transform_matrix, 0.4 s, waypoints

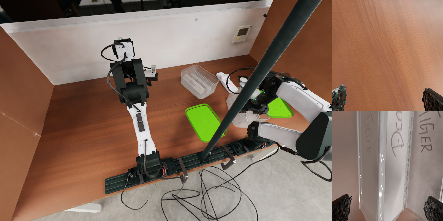R 144 -301 91, 22 -7 -97, -31 -95 -1, 71. L 382 182 157, -16 -43 -89, -94 34 0, 71. Camera -168 234 667, 59 -16 -79, -26 -96 0
right matrix: 0.925 -0.311 0.218 0.144 -0.304 -0.950 -0.066 -0.301 0.227 -0.006 -0.974 0.091; gripper: 0.071
left matrix: -0.306 -0.939 -0.155 0.382 -0.834 0.343 -0.432 0.182 0.459 -0.003 -0.888 0.157; gripper: 0.071

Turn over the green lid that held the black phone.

right matrix: 0.923 -0.307 0.231 0.148 -0.299 -0.952 -0.070 -0.302 0.241 -0.004 -0.970 0.130
left matrix: -0.364 -0.919 0.149 0.349 -0.847 0.260 -0.464 0.165 0.388 -0.295 -0.873 0.178; gripper: 0.060
